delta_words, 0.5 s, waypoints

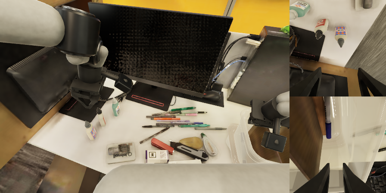R 376 414 279, 8 96 27, -94 -2 34, 19. L -164 319 299, -26 97 1, -3 0 -100, 55. Base. Camera 538, 0 72 69, 100 0 0

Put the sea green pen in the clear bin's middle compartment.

R left 38 up 46 away 15 tipaway 3 cw 19 tipright 4 close 1 L right 0 tipaway 0 open 1 B500500500
